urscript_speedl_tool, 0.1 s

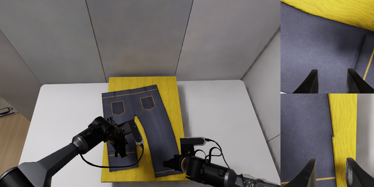R 164 804 188, 0 94 33, 100 -2 4, 29. L -77 788 270, 17 97 19, 40 11 -91, 29. Camera 941, 0 85 53, 100 0 0

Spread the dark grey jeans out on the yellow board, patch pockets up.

speedl(in_tool([0.000, 0.000, 0.000, 0.00, 0.00, 0.00]), a=5) # right
rq_move(179) # right
speedl(in_tool([-0.028, 0.029, 0.000, -0.07, 0.05, 0.29]), a=5) # left
rq_move(178) # left
